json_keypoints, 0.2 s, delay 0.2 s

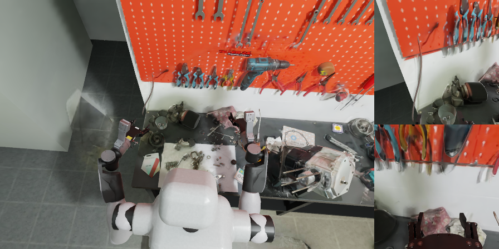R 564 -220 224, 95 16 -26, 16 -99 0, 70. L 467 282 222, 90 -32 -29, -36 -93 -10, 70. Camera -95 19 1207, 51 2 -86, 7 -100 1
{"right": {"points": [449.6, -239.0, 254.8, 556.8, -175.7, 224.2, 571.3, -264.9, 223.8]}, "left": {"points": [358.8, 320.3, 256.2, 450.9, 240.1, 217.2, 483.5, 324.0, 226.5]}}

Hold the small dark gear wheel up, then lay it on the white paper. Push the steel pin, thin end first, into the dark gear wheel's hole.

{"right": {"points": [437.4, -243.9, 245.4, 541.7, -177.7, 211.0, 559.0, -266.4, 211.5]}, "left": {"points": [364.5, 278.0, 253.2, 446.3, 190.8, 207.0, 489.3, 268.2, 225.1]}}
